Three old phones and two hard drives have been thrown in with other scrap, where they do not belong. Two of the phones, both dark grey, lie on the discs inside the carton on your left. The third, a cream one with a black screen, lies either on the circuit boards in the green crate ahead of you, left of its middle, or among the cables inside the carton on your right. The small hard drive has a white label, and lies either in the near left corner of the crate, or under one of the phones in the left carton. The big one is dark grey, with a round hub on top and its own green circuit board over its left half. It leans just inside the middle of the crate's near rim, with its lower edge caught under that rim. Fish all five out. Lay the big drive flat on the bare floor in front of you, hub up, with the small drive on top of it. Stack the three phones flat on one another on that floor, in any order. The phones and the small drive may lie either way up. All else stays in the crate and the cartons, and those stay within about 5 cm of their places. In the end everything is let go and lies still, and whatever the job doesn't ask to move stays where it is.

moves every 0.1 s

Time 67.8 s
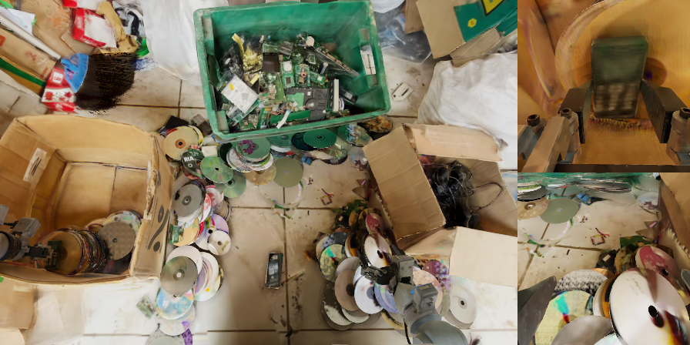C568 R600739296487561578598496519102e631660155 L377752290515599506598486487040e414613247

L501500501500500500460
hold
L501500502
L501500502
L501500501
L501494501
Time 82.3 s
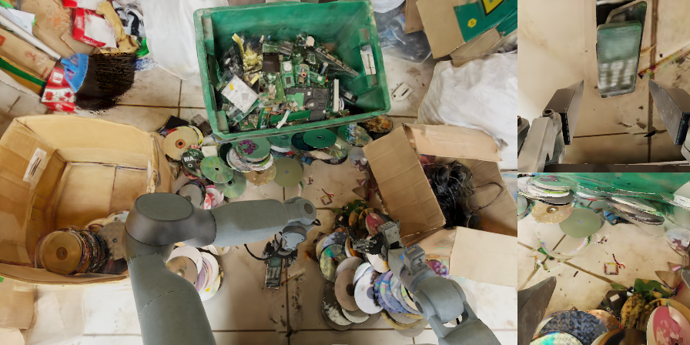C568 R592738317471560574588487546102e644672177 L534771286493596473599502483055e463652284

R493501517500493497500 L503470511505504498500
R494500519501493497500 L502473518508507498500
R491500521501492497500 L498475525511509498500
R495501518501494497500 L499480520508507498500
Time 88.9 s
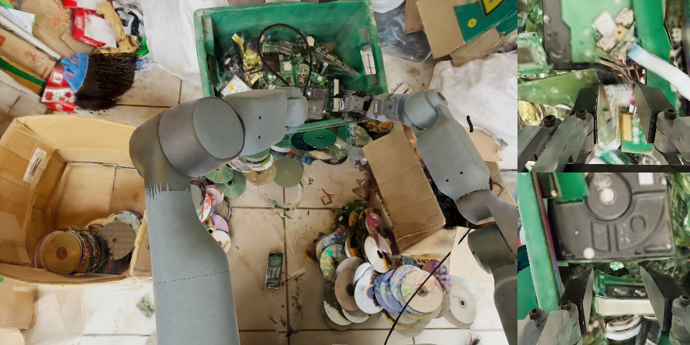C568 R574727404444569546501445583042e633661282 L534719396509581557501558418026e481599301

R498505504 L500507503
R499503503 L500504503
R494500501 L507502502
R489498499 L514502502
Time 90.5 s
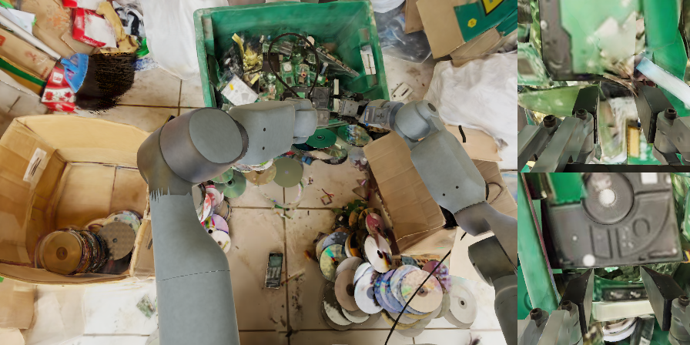C568 R573726405450565557506436577041e636666277 L536720399502574567499567426026e481607302

R469469497508496505500 L534478497506507496500
R467462498505495505500 L532472498503506496500
R468455499504494505500 L532464498502505496500
R467454496503494504500 L531464495501505495500
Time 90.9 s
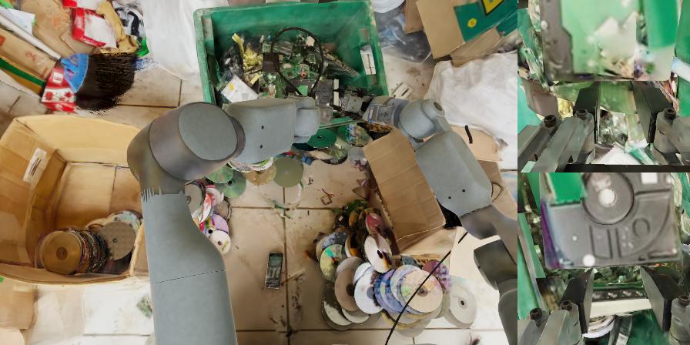C568 R573719406450562560507433574041e638666275 L536713400502572570498570428026e479603301

R468455492503494504500 L532465491500505495500
R467455489503494504500 L531466489500505496500
R469456488502495504500 L533466488501505496500
R468456488502494504500 L532466488501505495500
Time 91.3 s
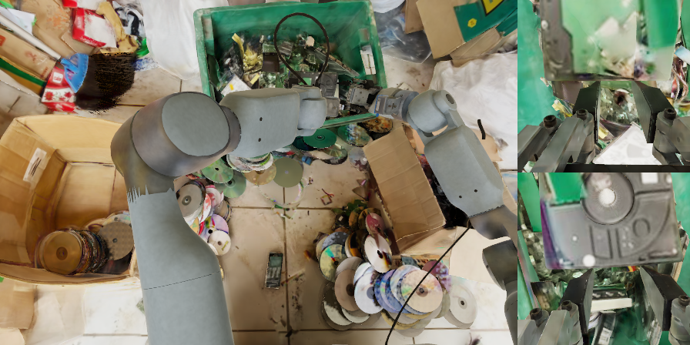C568 R573707404450563560507434575041e641664274 L536700398502572570498570428026e476595299

R468466490503494505500 L532477490500506495500
R468477493503494505500 L531487492500506496500e506490499
R468484492502494504500 L531494492500506496500e508494501
R468485493502494504500 L532495493501506496500
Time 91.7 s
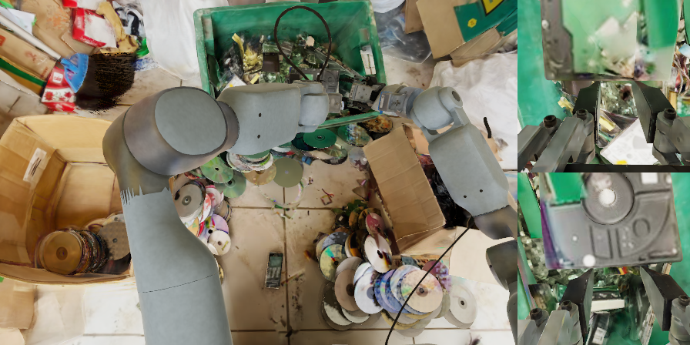C568 R573704404450562560507433574041e642663274 L536697398502572570499570428026e475591299

R469485493502494504500 L532496493501506496500
R469485493502494504500 L532496493500506496500
R469485493502494504500 L532496492500506496500
R469485493502494504500 L532496493500506496500
R469485493503494504500 L532496493500506496500
R469485493503494504500 L532495493500506496500
R468486483500495503500 L531496483498506495500
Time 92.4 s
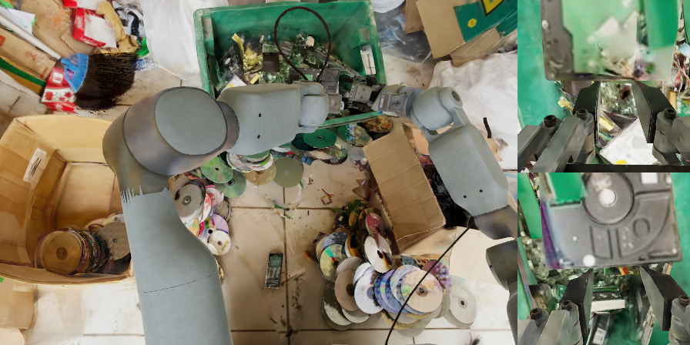C568 R573704404449562560507433574041e642663274 L536697398502572570499570428026e475591299

R467486472497495503500 L530496473495506494500
R464486462495495502500 L527497463492506493500
R464485458494495502500 L527496459491506493500
R464484465496494503500 L528495465493506494500e500481495
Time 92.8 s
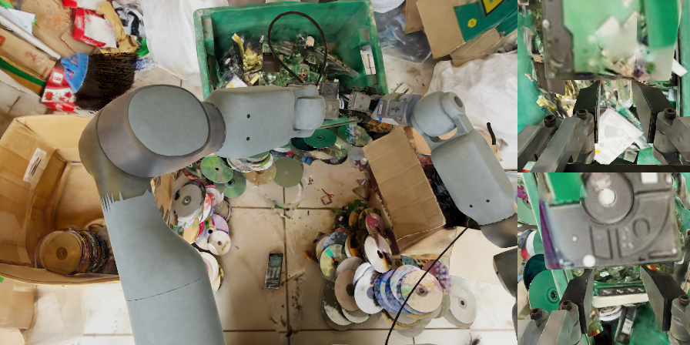C568 R572705393453569555507441580041e646664271 L535698388505578562500563422026e471588296

R465487464495494503500 L528497465493506494500e502480495
R464489459493495503500 L528499461492507493500
R464490457493495503500 L527501459491507493500
R462493458494494503500 L526504460491507492500
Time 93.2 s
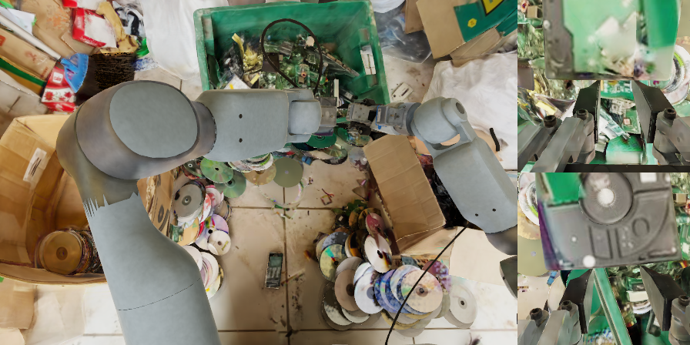C568 R571706380456577546507451587041e649664268 L533700375508585553502553415026e468582294

R463497457493494503500 L526508459491506492500e499489496
R462499458493495503500 L526509460491506492500e503488497
R462502461493495503500 L526511463492507493500
R463506461493494503500 L527515463491507492500
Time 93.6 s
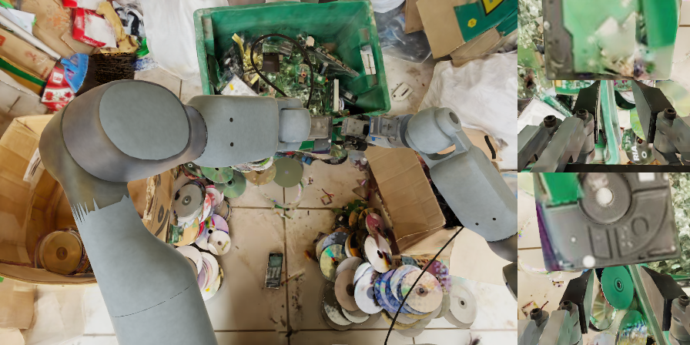C568 R569712367458583538507462592041e650665266 L531706363511590542502542409026e466579292

R463507463493494503500 L527516464491506491500
R463510465493495503500e488513496 L527519467491506491500
R463514467493495504500e486515496 L527522469491506492500e505509505
R461513470494495505500 L525522472492505492500e506509506
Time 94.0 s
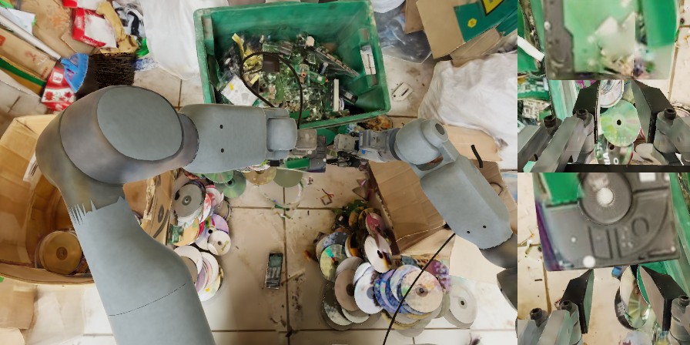C568 R567722357461588529507472596041e649668263 L529716354515594532502532405026e464583293

R463514473494495504500 L526523473493505492500
R463517473494495504500 L527526473492505492500
R463516474494496504500 L527524474492505492500
R463516474494496504500 L527524475493505491500
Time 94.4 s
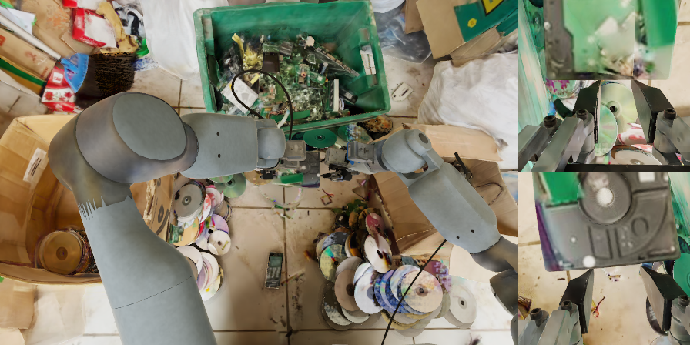C568 R565733350463591521507480598041e647671262 L526728347517596523502523403026e464589294

R463517475494496504500 L528524475493505491500
R463516475494496504500 L528523475492504491500
R463516476494496504500e480515498 L528522475492504491500e497527504
R464517476494496505500e479516497 L528523475493504491500e496529503
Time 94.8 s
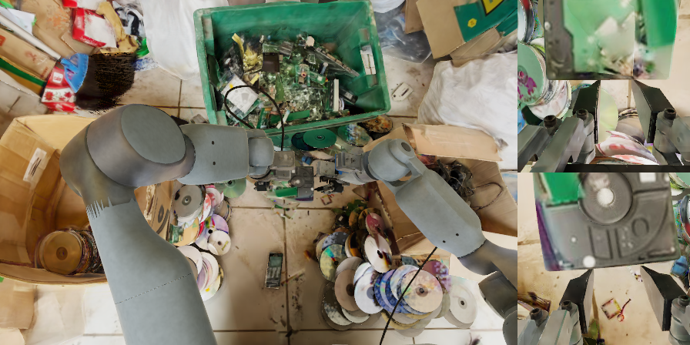C568 R562745342466593512507489599041e643674261 L524741340519597514502513401026e463598296

R464516477494497505500 L529522475493503491500
R466516478494497504500 L531521477493504490500
R465517478494497504500 L530522477492504490500
R465517477494497505500 L529522476493504491500
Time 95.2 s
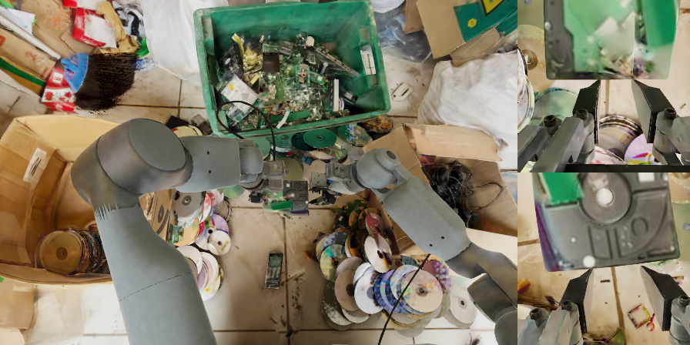C568 R560757335468595504508498600041e638677260 L522753333523597504502504400026e462608296

R465518479495497505500 L530522479494504492500
R466520481495497505500 L531524479495504492500e505531500
R466519482496497505500 L531523480495503491500e503532499
R468519484497497505500e478513494 L533524481495502491500
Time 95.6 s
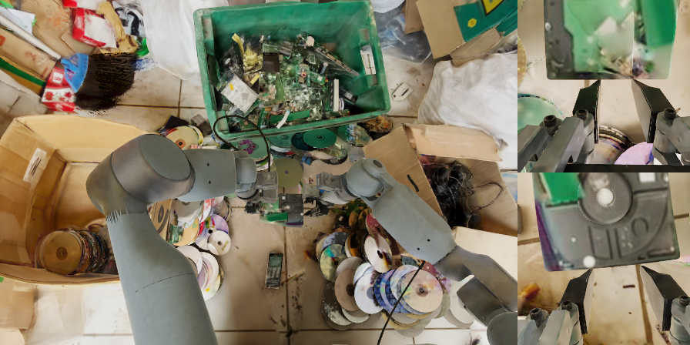C568 R559770329469595498508505600041e634680259 L520766328524597498501498400026e463619296

R468518488499498506500e478513493 L533522485497502492500
R469515488498498506500 L534519486498503492500
R470507491499498506500 L535511488498503492500
R469503494500498506500 L534507490499502493500e505518498
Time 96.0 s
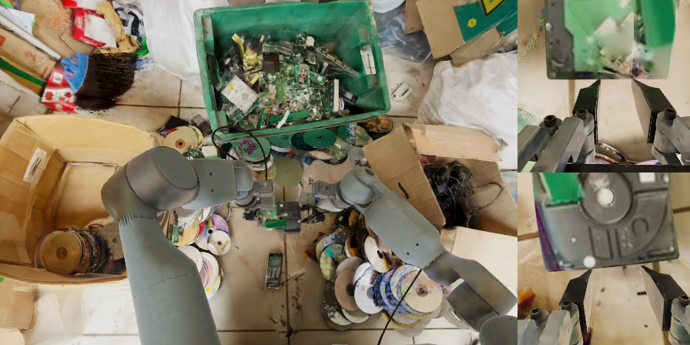C568 R559779326470595496508507599041e630683256 L520775325525597496501496400026e465626296

R468501494500497506500 L534506491499502493500e504517497
R468500495500497506500 L534504491499501493500
R468497496501497507500 L533501493499502493500
R469496497501498507500 L534500494499502493500
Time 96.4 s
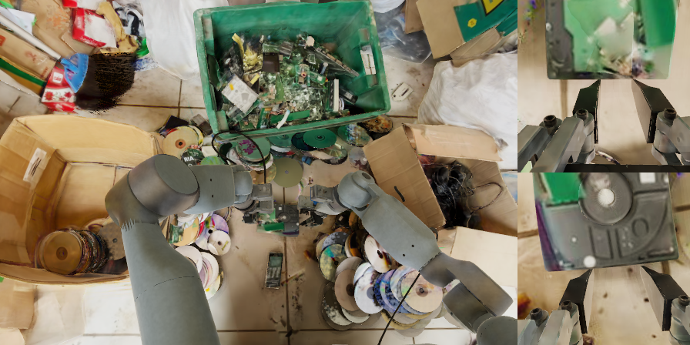C568 R559784324470595496508507599041e628684256 L520781324525597496501495400026e465632294

R470495497500498506500 L535498494499502492500
R470494497500498506500 L535498494500502492500
R469494498501498506500 L535498494500502493500
R469495497501498506500 L535498493499502493500
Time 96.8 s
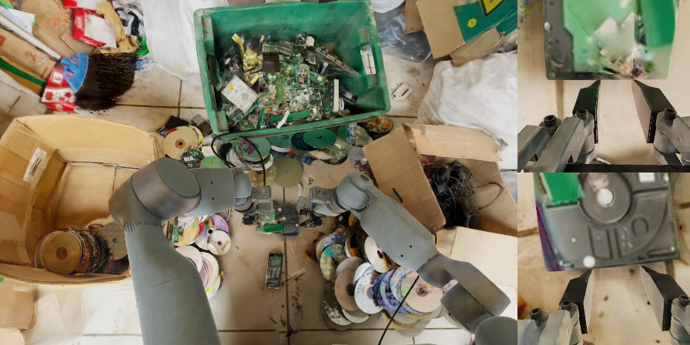C568 R558786324470595496508507599041e627685256 L520783323525597496501496400026e465634294

R470493497500497506500 L536495494499503493500e504508499
R470491497500497506500 L536493494499503493500e503506499
R470489498501498506500 L536491494499501492500
R469488498501498506500 L534491494499501493500
